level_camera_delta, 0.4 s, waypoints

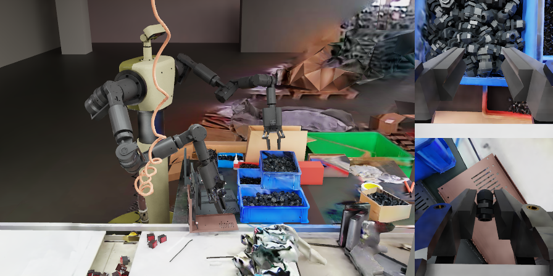R 59 838 1447, 32 93 -17, -48 0 -88, 18. L 335 728 1855, 4 91 -41, -100 6 4, 38. Camera 917, 0 34 94, 100 0 0

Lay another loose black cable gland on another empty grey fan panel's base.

R506538498500500501482 L500533494501499500503
